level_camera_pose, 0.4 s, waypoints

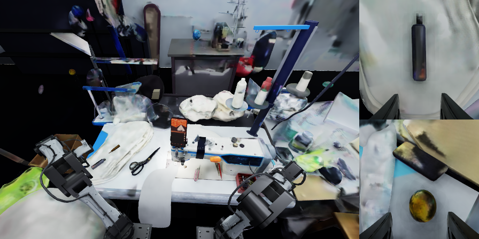R 530 816 342, 54 78 32, 49 2 -87, 50. L -522 786 434, 24 94 25, 73 -1 -68, 38. Camera 882, 0 71 70, 100 0 0
R633704335554578532549502413050 L369697359524594525573499432038

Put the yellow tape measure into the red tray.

R633706335555578530548500412051
